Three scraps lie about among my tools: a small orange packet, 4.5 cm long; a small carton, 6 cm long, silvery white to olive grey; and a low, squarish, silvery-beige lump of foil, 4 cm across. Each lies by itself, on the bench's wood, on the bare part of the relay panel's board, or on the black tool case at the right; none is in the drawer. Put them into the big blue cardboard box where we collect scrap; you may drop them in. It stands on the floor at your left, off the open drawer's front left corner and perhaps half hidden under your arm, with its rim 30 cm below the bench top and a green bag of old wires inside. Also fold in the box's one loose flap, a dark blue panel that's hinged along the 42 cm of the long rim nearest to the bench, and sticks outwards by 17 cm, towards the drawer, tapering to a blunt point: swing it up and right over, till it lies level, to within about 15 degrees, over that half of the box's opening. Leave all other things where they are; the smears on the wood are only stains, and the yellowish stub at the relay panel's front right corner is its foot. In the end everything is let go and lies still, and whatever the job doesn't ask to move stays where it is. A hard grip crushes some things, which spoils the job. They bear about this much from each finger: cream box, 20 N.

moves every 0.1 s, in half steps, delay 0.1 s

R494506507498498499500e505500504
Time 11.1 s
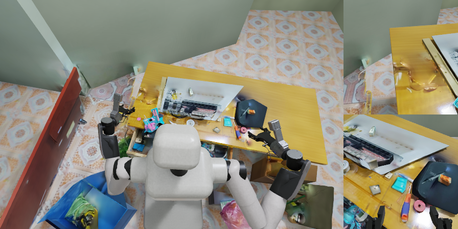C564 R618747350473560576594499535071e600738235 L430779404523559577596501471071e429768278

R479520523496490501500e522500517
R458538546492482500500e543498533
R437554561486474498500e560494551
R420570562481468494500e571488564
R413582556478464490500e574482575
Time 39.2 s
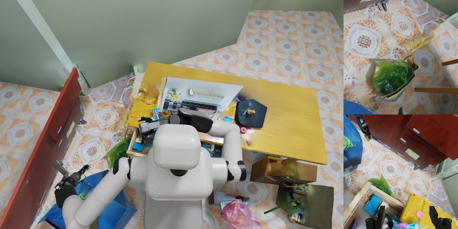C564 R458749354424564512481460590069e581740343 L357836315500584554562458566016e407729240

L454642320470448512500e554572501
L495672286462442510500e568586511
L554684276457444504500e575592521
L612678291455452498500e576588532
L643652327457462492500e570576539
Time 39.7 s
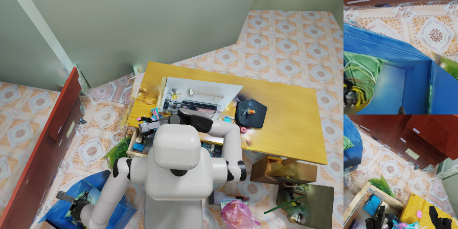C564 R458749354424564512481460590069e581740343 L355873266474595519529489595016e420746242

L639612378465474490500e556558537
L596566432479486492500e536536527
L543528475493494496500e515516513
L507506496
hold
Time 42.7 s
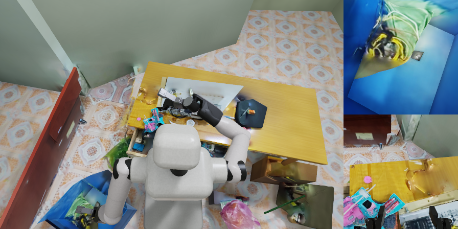C564 R493767412440565546553489584069e596741336 L377893244477597495513508599070e430757248

R715584628477572500500e546496470
R707576597480566498500e541494472
R683564565482556499500e534494476
R644548541486542498500e524496482
R591530522492526498500e513498489
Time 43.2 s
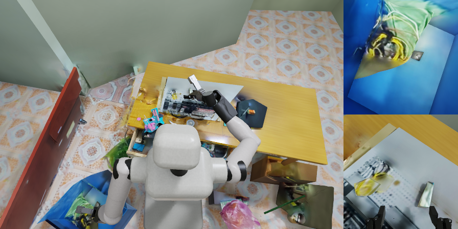C564 R535782433467574559587499550069e604740330 L377893244477597495513508599070e430757248

R538514507496510499500e505498495
R508504500
hold
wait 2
R496508507500508500494
R491516516500514500494
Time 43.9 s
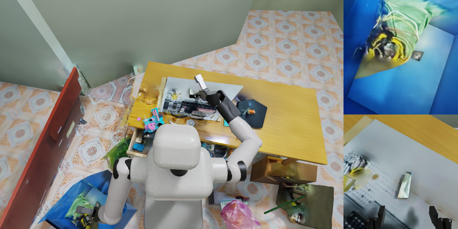C564 R544785435473575560591499542069e605740329 L377893244477597495513508599070e430757248

R477522514499516502488
R477520516499516502488
R480518513499512502488e473508515
R484518512499508502489e484498514
R490518514500506500493
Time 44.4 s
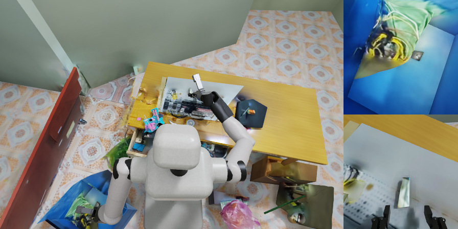C564 R541790440481575563596500529050e598744331 L377893244477597495513508599070e430757248

R488516513500506500500
R488516511
R491514510500504500500
R493512509
R491510508499504502500
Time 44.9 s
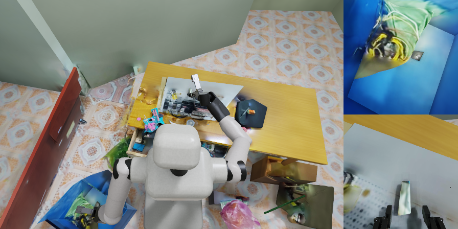C564 R539793442484576563597500525048e595744333 L377893244477597495513508599070e430757248

R491510508
R491508508500504500500
R494508507
R495506505
R496506505
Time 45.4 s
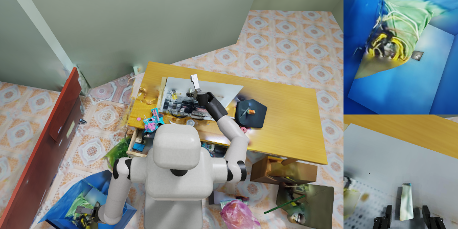C564 R539796444485576563597500522048e592745334 L377893244477597495513508599070e430757248

R495506505
R495506505
R495504503
R497504503
R495504505
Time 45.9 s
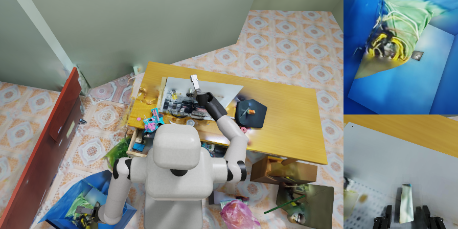C564 R538798444486576563598500522048e591745335 L377893244477597495513508599070e430757248

R495504505
R495504503
R495504503
R497506503
R495506505
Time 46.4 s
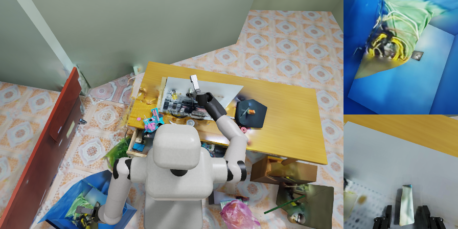C564 R538799445486576563598500522048e591745335 L377893244477597495513508599070e430757248

R496504505
R495502503
R496500501
R496500501
R496500501
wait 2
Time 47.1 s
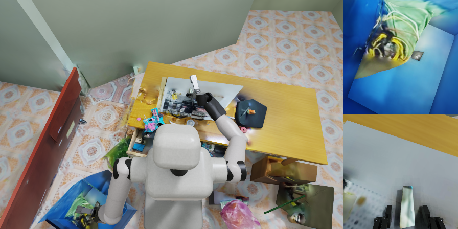C564 R538800446486576564597500522048e590745335 L377893244477597495513508599070e430757248

hold
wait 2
R500500500500500500495
R500500500500500500495
R500500500500500500493
R500498500500500500493
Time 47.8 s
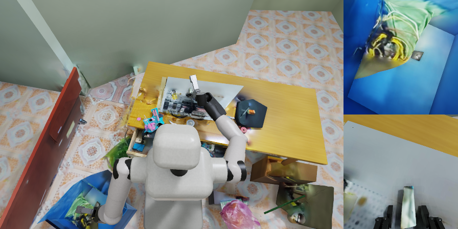C564 R538800446485576564597500522044e590745335 L377893244477597495513508599070e430757248

R500500500500500500493
R500500500500500500493
R500500500500500500493
R500500500500500500493
R500500500500500500493
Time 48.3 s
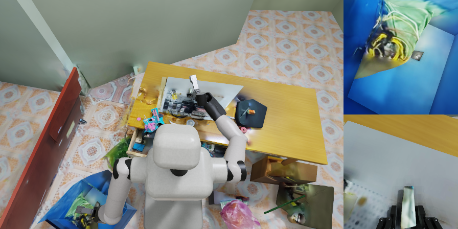C564 R538800446485576564597500522033e590745335 L377893244477597495513508599070e430757248

R500500500500500500493
R500500500500500500493
R500500500500500500493
R500500500500500500493
R500500500500500500493
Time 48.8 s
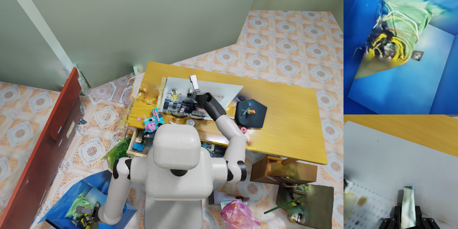C564 R538800446485576564597500522022e590745335 L377893244477597495513508599070e430757248

R500500500500500500493
R500500500500500500495
R500500500500500500495
R500500500500500500506
hold
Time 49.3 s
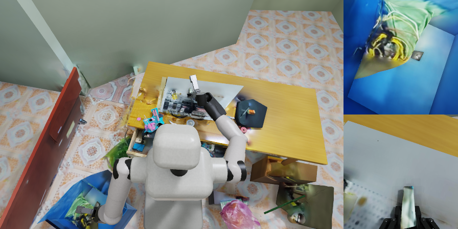C564 R538800446485576564597500522021e590745336 L377893244477597495513508599070e430757248

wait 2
R500488500
R500476500
R499466502
R504466501
R504472501
R504472501
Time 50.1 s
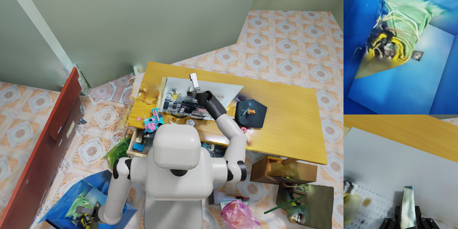C564 R537794445485576563597500523021e590744336 L377893244477597495513508599070e430757248

R504470501
R504468501
R504468501
R504468501
R504466501
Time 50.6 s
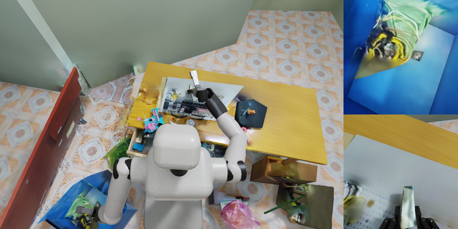C564 R537788445485576563597500523021e591743337 L377893244477597495513508599070e430757248

R504466501e514480508
R504480501e515482506
R509490505
R506498502
R504500501
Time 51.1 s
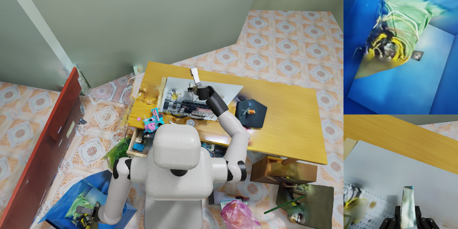C564 R537783446485576564597500523021e592741338 L377893244477597495513508599070e430757248

hold
R504502499
hold
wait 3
R479492500504496501500e499498502
R423472499513482504500e491494510
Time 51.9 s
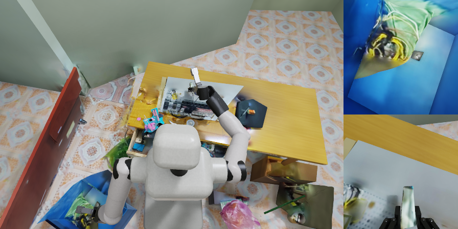C564 R537782446485575564597500523021e592740338 L377893244477597495513508599070e430757248

R348446492524462505500e480488519
R276424467533442507500e468480530
R226410426539424509500e461472535
R208412371541410508500e458468538
R323448406524444503500e473478523
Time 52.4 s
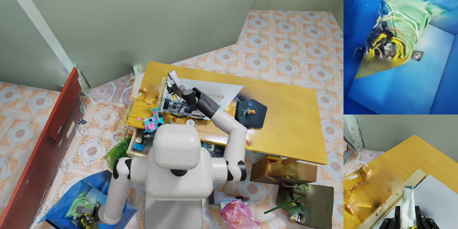C564 R490767436450556566578495563021e587736343 L377893244477597495513508599070e430757248

R337464372523440500500e471476523
R313468311532418499500e466468526
R357480345521438500500e471478521
R398496346518444497500e474476518
R409508318521434493500e474472519
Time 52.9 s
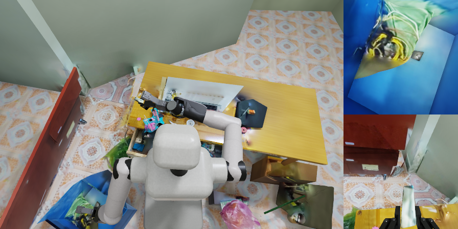C564 R450759401419544539532479592021e580730349 L377893244477597495513508599070e430757248

R414516299517430492500e468474518
R458514378512458493500e480482511
R486506454505484497500e490492505
R495500488
hold
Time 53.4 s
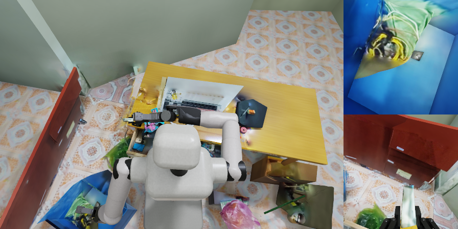C564 R437762371411545511496469595021e576726352 L377893244477597495513508599070e430757247

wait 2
L491492508504502499500e495494495
L473470528514508494500e481476478
L454436558528516489500e462450460
L448400587540524484500e448426448
L478376606545530473500e441408446
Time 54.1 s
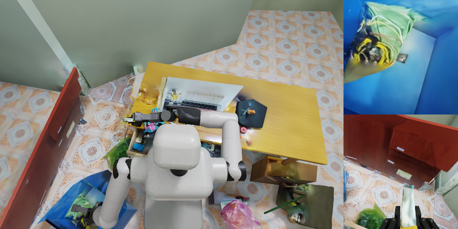C564 R437762371411545511496469595021e576726352 L373885253484598512520492598070e426750243

L515358615545534465500e438398455
L554354611541534460500e439396466
L579362593535530458500e448404479
L582388569525524463500e459424490
L558428537513514475500e474452497
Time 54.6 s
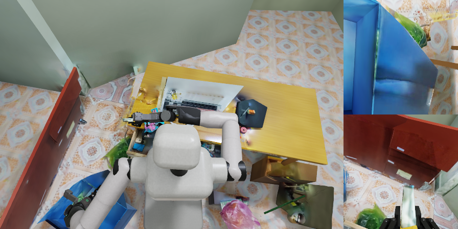C564 R437762371411545511496469595021e576726352 L384851280523585547532448579070e413729234

L525470513503506488500e488480499
L503492503
L499498504
L499498504
hold
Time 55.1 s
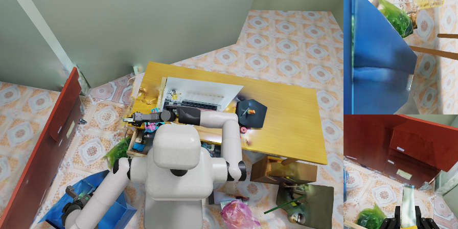C564 R437762371411545511496469595021e576726352 L389845283532582548531443576070e409723234

hold
L493482538508506500500e492498506
L487430632532518499500e473496523
L494352746559536498500e448490545
L499388685544528500500e461494535
L528344701551538496500e455492548
L578266735567558490500e441482566
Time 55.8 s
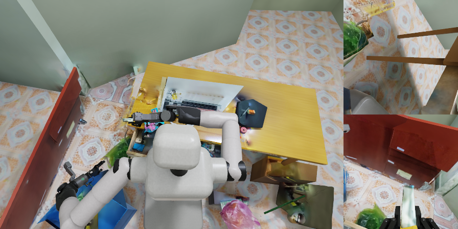C564 R437762371411545511496469595021e576726352 L389823319544563563541423548070e402722241

L561310688554546495500e453486555
L590312636546548492500e459484555
L627280615549560489500e457478563
L597330590541546495500e467484551
L580382542528536498500e478486540
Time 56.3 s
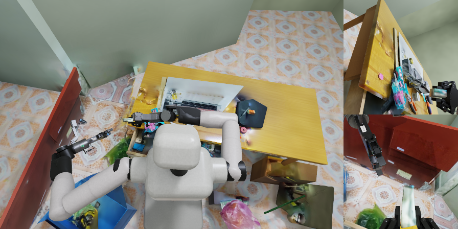C564 R437762371411545511496469595021e576726352 L412771360577528557542410488070e391717254

L563410518518528495500e484490529
L544436515513520498500e490492520
L510488503
hold
hold
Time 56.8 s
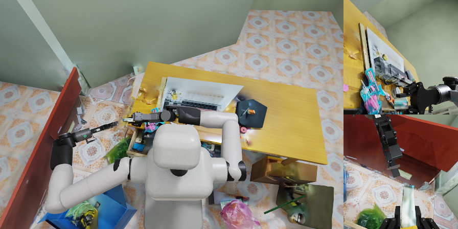C564 R437762371411545511496469595021e576726352 L422756363586521547537411472070e388715259

hold
L520504512500500500494
L536510521500500500494
L537508517500502500488
L531506515500500500488
L527504516502500499488
L526504512502502499492
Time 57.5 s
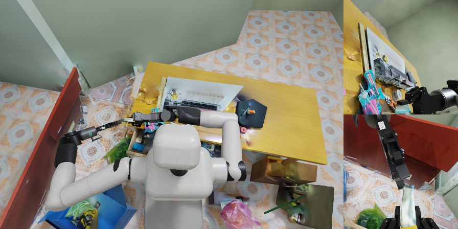C564 R437762371411545511496469595021e576726352 L428758367586521547537411472055e387716261

L518504509
L515504506
L515504506
L515502506
L514502508
